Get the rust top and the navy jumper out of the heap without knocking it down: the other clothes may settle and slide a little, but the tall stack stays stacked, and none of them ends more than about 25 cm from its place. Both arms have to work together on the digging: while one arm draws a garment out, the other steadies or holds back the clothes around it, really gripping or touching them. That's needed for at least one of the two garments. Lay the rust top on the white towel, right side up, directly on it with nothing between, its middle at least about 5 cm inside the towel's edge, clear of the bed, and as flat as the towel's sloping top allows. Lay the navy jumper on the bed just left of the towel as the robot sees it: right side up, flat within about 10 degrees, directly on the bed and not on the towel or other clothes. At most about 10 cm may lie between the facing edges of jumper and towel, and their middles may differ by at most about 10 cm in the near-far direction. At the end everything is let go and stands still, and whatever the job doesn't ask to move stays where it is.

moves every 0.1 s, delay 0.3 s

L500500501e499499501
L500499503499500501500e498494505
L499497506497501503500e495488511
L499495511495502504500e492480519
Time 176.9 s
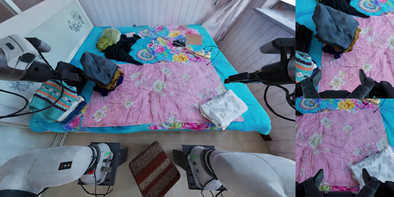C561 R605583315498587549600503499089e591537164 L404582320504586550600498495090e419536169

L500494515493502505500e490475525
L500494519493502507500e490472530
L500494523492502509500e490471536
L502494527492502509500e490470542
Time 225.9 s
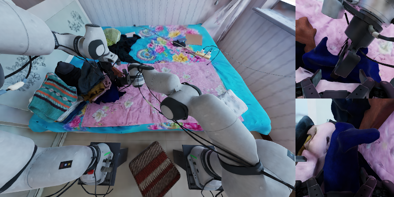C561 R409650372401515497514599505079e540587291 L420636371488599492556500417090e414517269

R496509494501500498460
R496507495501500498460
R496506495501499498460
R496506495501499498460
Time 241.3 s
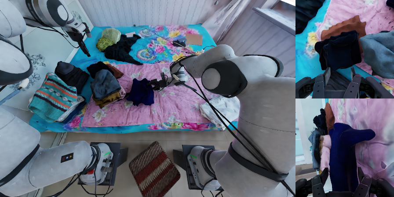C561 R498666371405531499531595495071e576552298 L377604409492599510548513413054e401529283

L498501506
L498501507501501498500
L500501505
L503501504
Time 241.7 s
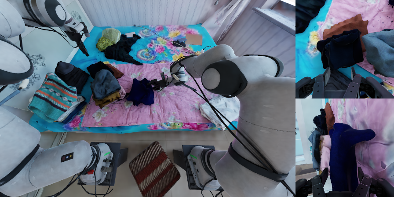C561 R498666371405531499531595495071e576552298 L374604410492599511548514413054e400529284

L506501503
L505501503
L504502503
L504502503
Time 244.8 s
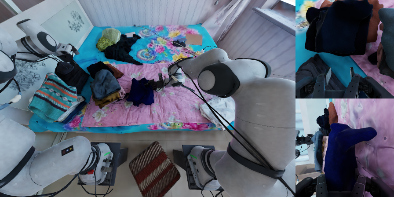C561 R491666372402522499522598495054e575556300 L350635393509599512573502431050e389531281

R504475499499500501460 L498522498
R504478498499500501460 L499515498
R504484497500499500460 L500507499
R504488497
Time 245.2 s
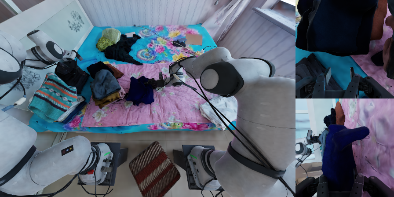C561 R491658372402518499518598495050e577554299 L349646393509599512573502431050e387533283

R504486499
R503487499
R503490498
R503491498499500500490
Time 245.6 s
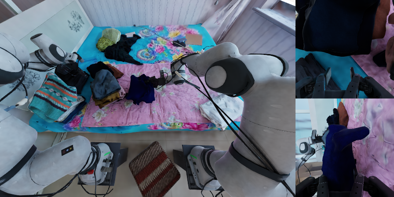C561 R493653372402519499519598496050e577550297 L349648393509599512572502431050e387534283

R503489498
R503489498
R502493498
R501496498
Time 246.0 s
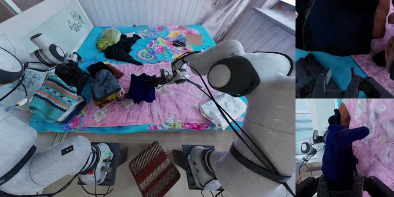C561 R494650372402519499519598495050e578548296 L349647393509599512572502431050e387534283

R500497498
R500496499
R500496499
R500496499
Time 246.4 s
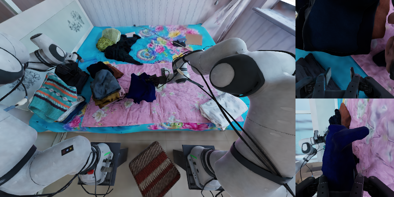C561 R495649372402519499519598495050e578547295 L349647392509599512572502431050e387534283

R500496499
R500496499
R500498499
hold
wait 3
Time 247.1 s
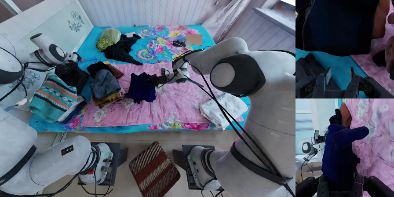C561 R495648372402519499519598495049e579546295 L349647392509599512572502431050e386534284

R512493494500492498490 L500512500
R525486488500484497490 L500523500
R521487493499488498490 L499520501
R520489494499490499490 L499519502
R520493486500485498490 L499520501
R527487485500480497490 L499529501
R529485491499482498490 L499531503
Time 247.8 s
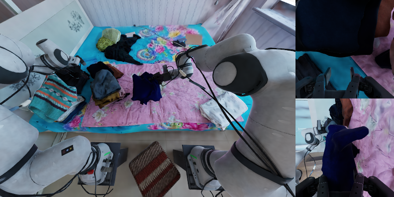C561 R503644368404522482522597498049e581546295 L349655392509599512572502431050e385537286

R523491486499482498490 L499522502
R519494486500481499490 L499518502
R518493487501481499490 L499518502
R518493488501481499490 L499520502
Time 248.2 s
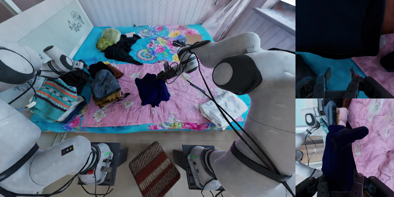C561 R514639361413525456525597505049e583550297 L349666392509599512572502431050e384541288

R517495488500482499490 L500523503501499499500
R515495487500482500490 L500525504
R515496487501481500490 L503520507503500498500
R516496487501481499490 L506514511504500497500
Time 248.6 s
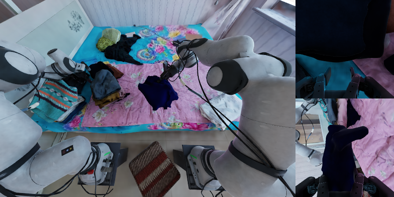C561 R522636355429527435524596513049e583557301 L350671392509599512572501431050e383544290

R515495488501481499490 L509512514504499496506
R515496488501482500490 L511513515504499496506
R515497487501481499490 L511513515505500497510
R514497487501481499490 L511512515505500497505
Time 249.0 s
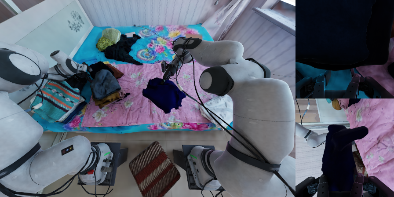C561 R528633349450528418520596520049e581566304 L352673396512598515572501431051e382546291

R512497487501481500490 L514512519506499496509
R513499487501482500490 L517513519505499496505
R514499487500482500490 L518514520506499496510
R513499487500481500490 L517514519506499496506
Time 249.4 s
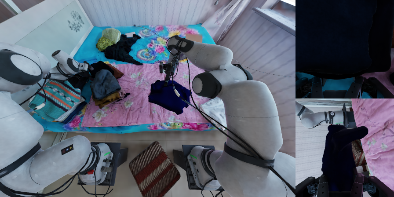C561 R534632343474529408515595526049e577574305 L356673401515597518572502431062e381548292

R511500487500481499490 L519513522505502497505
R511502487501481499490 L518512523503506499500
R511501486501481500490 L520511524502507500500
R512501486500481500490 L523508527502508500500
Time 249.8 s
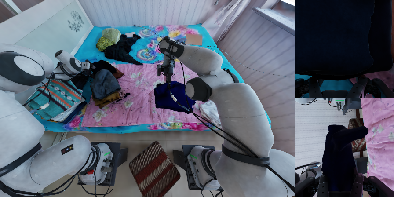C561 R540631337500529404508595529049e570578305 L361673407518596523571504430073e381551294

R500500500500500500490 L500500500500500500500
R500500500500500500490 L500500500500500500500
R504498502 L493500489
R503499496500495499490 L496502495
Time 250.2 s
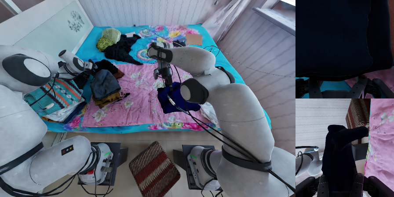C561 R542631332520530407503595531049e564574302 L364675413519595523567505426073e381554296

R493501497 L499504499
L499503500
R504500501 L500503500
L500503500
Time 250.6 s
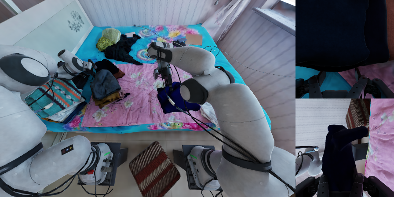C561 R542631332520530407503595531048e564574302 L362674410519596522566505425073e381553296

R497500498 L500503500
L500503500
L500503500
L499502500
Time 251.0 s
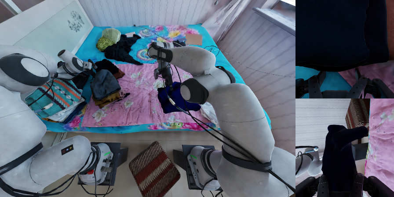C561 R542631333519530407503595531048e564574302 L362674410519596522566505425073e381553296

L499502500
hold
hold
hold
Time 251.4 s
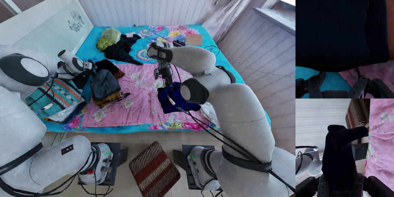C561 R543631332519530407503595531048e562572301 L362675410519596523566505425073e382554296

hold
R504501495499492501490 L499502500496495503500
R508502489499484501490 L498504499491491505500
R510503484500479499490 L499504500489494508500
R509502484501479499490 L500499503490498508500
R513502486500481500490 L499498503494500505500
R514504488500481500490 L501498505
R513507487500481499490 L502498507
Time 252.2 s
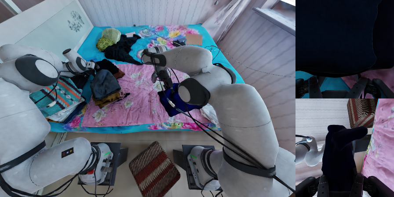C561 R546632327542529414494595530048e557565297 L362678409509599512572502431073e385556299

R512508487500480499490 L505496508500501500500
R511509487500481499490 L507494510501502500500
R512510489501481498490 L509494513501503499500
R512512489501481498490 L511495515501504499500
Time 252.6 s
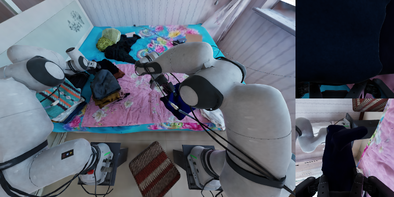C561 R550634322564529429487596527048e553554289 L362679410508599510572501430073e387559301

R512514490500481498490 L513495518502504499500
R511514490500481498490 L515495518502505499500
R511514491501481498490 L516495518502505499500
R511514490501481498490 L518495519502505499500
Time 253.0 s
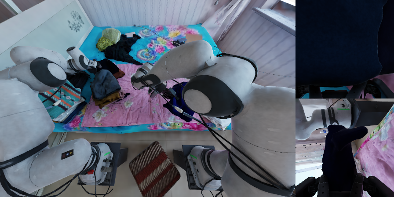C561 R554639317582527449482596523048e550545282 L364678414509599511568502427073e387561302

R511514490501481498490 L519496519503506499500
R510518493501482498490 L520496519503506499500
R508521496501484499490 L520496518502506499500
R507524498501486499490 L521495519502506499500
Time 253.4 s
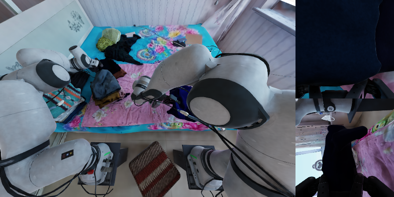C561 R559645313593524474480596518048e548541277 L368678419511599513563503422073e388565304

R507526500500486499490 L522495519503507498500
R504516500500492499490 L521495517503507499500
R500505501 L520495515502506499500
R498497503 L523495516502506500500
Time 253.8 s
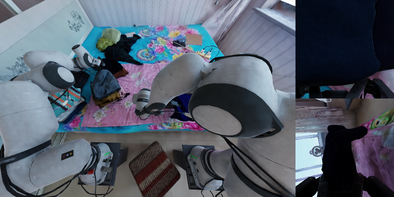C561 R562654311597523495478597513048e546539274 L374678425513598515556505417073e389570306

R499498502 L523495516502507500500
L523495515502507501500
L521495514502506501500
L517495510501504500500
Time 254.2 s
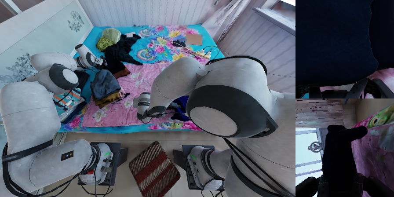C561 R562656311597523497478597513048e545540274 L379678430514598517549508413073e391574307

L516495508501504500500
L514495507501504500500
L517495509502504500500
L515495508501503500500
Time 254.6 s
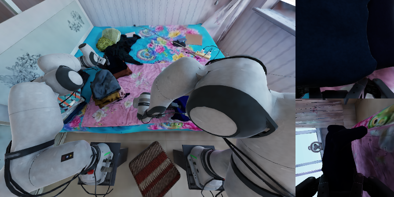C561 R562656311597523497478597513048e545540274 L383678433514597518543511410073e393577308

L513495506501503500500
L513494506501503500500
L516495507502503500500
L515495507501503500500
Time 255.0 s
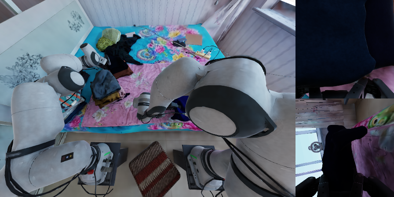C561 R562656311597523497478597513048e545540274 L386678435514597519540512409073e394578309

L512495506
L510494504
L509495504
L509495503
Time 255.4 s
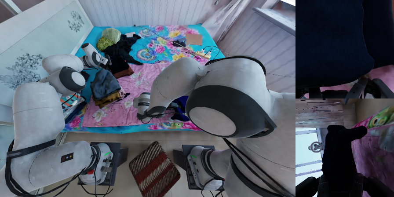C561 R562656311597523497478597513048e545540274 L388678436514597520537513408073e395579309

L509495503
L509495503
L509495503
L509495503
L509495503
L509495503
L509495503
L509495503
L509495503
L509495503
R502507497 L498492499
R503514494500500501490 L488490494
R504519492 L480481490
R504518492499499502490 L478474489
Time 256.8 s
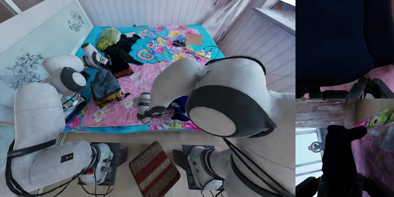C561 R562656311597523497478597513048e545541274 L388678437514597520537513408073e394578309

R503512496 L490465494500501502500
R501509499 L498462497500502503500
R501505501 L502468498500502503500
R500506501 L501468498500501503500
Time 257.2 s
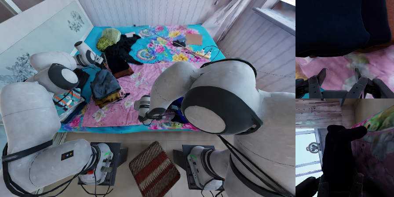C561 R564663308597525497476596512048e544543276 L379670433514597521537515408073e390571306

R501505501499500501490 L502466499500502504500
R500506501 L505459500500502505500
R500504501 L505473499499501503500
R500503501499499503515 L504476500499501503500
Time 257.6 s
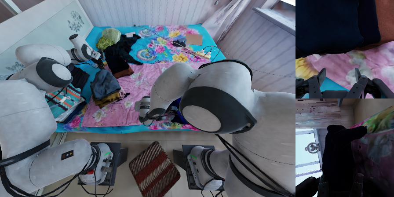C561 R564665308597525497476596512047e543544276 L379658433510597522533518407073e391563304

R500503501498499505515 L503472502500501504500
R501503501497499506515 L505460503500502505500
R502502500497499506521 L515463502501502505500
R500503500498499507512 L521472507503503504500
